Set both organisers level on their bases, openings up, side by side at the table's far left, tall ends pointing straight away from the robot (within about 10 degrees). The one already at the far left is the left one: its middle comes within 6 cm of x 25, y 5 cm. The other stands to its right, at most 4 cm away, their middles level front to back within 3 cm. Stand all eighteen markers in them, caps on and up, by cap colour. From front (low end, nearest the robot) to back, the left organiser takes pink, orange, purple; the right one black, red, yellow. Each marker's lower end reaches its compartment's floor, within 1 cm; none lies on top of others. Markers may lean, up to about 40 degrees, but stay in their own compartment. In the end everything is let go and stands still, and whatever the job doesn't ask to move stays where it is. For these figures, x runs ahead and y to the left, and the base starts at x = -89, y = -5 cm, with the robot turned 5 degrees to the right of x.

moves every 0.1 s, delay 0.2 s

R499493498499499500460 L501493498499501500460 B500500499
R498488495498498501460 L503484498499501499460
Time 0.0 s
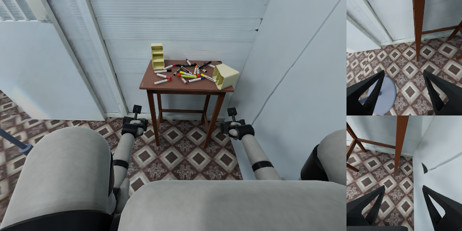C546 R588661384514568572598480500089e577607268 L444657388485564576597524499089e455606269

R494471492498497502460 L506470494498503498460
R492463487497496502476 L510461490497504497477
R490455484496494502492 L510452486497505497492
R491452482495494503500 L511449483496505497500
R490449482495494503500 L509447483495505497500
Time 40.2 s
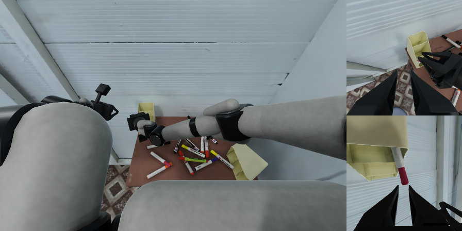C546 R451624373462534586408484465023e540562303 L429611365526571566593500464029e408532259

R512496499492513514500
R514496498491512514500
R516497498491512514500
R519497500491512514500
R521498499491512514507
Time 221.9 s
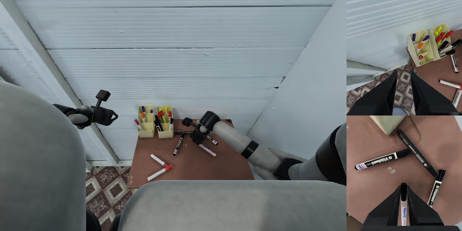C546 R530653354477595519564500577015e585592280 L428617365524571566594500465030e418524268

R489477498510498516490e516504476
R487473501511499515490
R486472501510499515490
R481472500510499517490
R481471502511499517490
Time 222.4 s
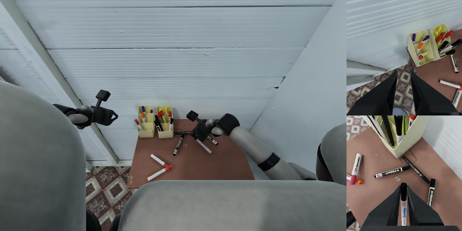C546 R524639355448578536561504579015e591596267 L428617365524571566594500465030e418524268

R479471501510499516490
R479470502510499516490
R479469504511499517490
R478469505511499517490e493506490
R477471505510498517490e492505493
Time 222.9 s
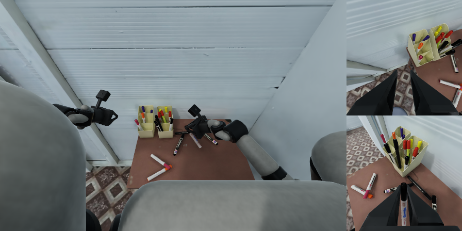C546 R516627357431555547559505581015e589601259 L428617365524571566594500465030e418524268

R480472507511499517490
R482478507510499517490
R482481505509499517490
R483483507510499517490
R484483508511498517490
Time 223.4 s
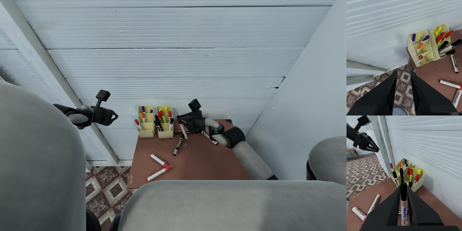C546 R506615361418523553556505583015e583605255 L428617365524571566594500465030e418524268

R488490507509498515490
R492492505507499513490
R494494505506499511490
R496495503504499507490
R497496504504499507490
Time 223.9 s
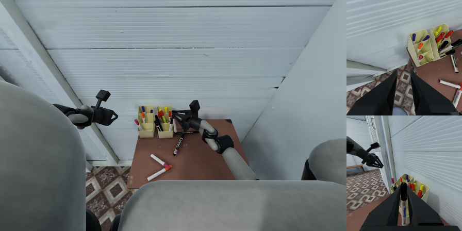C546 R501611364415494553552505585015e574608255 L428617365524571566594500465030e418524268

R497495505507499510490
R497498504505499508490
R497497503503499506490
R499494504504499506490
R499496503503500504490
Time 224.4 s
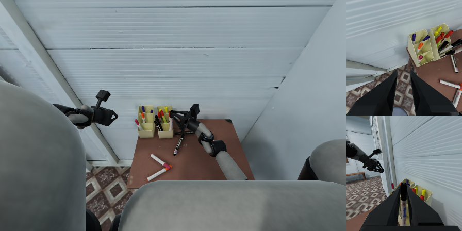C546 R500611366416479551551505586015e567609257 L428617365524571566594500465030e418524268

R500495502
R500494501
R500495500
R500494500
R500495500
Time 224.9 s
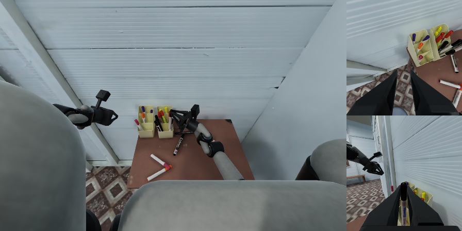C546 R499611366417477551551505586015e565610258 L428617365524571566594500465030e418524268

R500496500
R500496500
R500497500
R500497500
R500497501
R500497501
R500498500
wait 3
R500505502 L501499500500502501500
R500510505 L501498500500504502500
R499525506 L504498498500509504500
R499535504 L505498496500513506500
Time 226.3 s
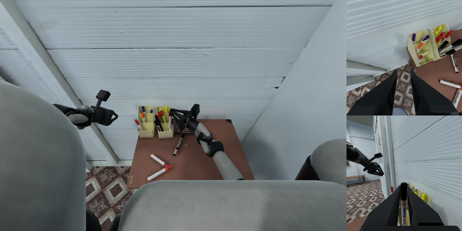C546 R500612367417475550551504586015e564609259 L429617365525571566593501464030e418523268

R498526501 L502498497500508504500
R498521500 L506499496500510505500
R499521500 L510500493499515507500
R498525500 L516502490499518508500
R498517499 L518502489500518508500
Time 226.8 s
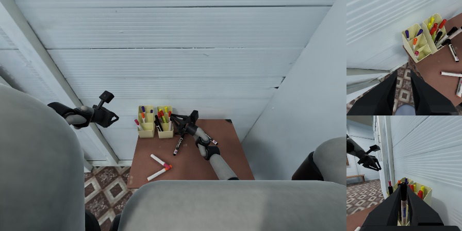C546 R500624368417475550551504586015e561609263 L432618362531575559583509445030e418522268

R498504500500499499514 L522504486500518507500
R499500501500499499509 L526505484499518507500
R501499499499499499507 L529507483499518507500
R503498497 L529508482500518508500
R505493495 L530509481500518508500
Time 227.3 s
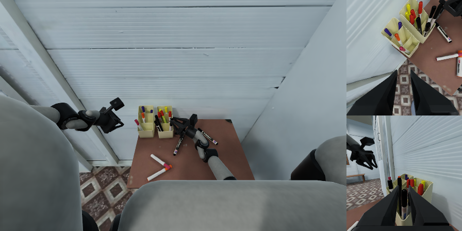C546 R499627368417475550551504586024e559609264 L441621355536580548561519423030e419521268

R507496494 L531509481500518507500
R503502494 L519504490500511504500
R503502496 L518505490500510505500
R503500496 L523509485500514507500
R503500497 L521508487500511505500e500503502
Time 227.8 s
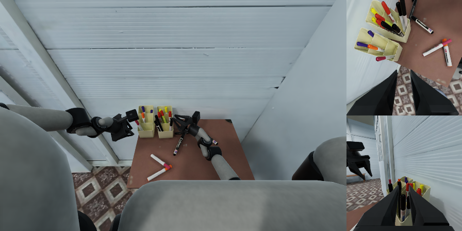C546 R502622367416475549550503587024e562609262 L453626346538585537537523410030e421520270

R501504498 L521507488501511505500e500504503
R499506498 L521510485501513507500
R499506498 L517511485499510505500
R499506498 L522509488500512504500
R500506498 L523511486501515507500
